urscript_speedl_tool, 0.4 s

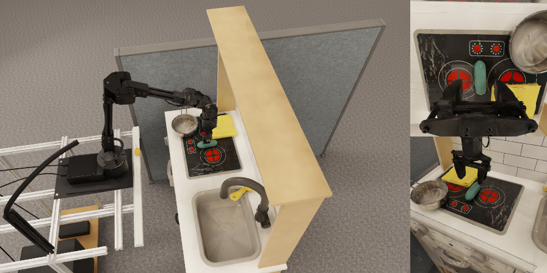R -8 872 696, -3 100 0, -19 0 98, 49. Camera 942, -1 78 62, 100 1 0

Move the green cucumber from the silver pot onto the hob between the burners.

speedl(in_tool([0.001, 0.001, 0.003, 0.00, 0.00, 0.00]), a=5)
rq_move(29)
